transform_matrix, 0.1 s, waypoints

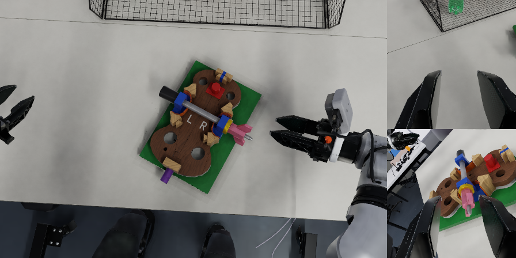R 334 -142 139, 13 97 -22, 76 -24 -61, 37. L 291 300 160, 84 -28 -47, -32 -95 0, 34. Camera 144 -33 823, 22 5 -97, 21 -98 0
right matrix: 0.639 0.757 0.133 0.334 0.087 -0.242 0.966 -0.142 0.764 -0.606 -0.221 0.139; gripper: 0.037
left matrix: 0.449 -0.317 0.836 0.291 -0.146 -0.948 -0.281 0.300 0.882 0.004 -0.472 0.160; gripper: 0.034

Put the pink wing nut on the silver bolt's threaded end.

right gripper: 0.038
left matrix: 0.463 -0.333 0.822 0.282 -0.170 -0.943 -0.286 0.307 0.870 -0.007 -0.493 0.171; gripper: 0.035
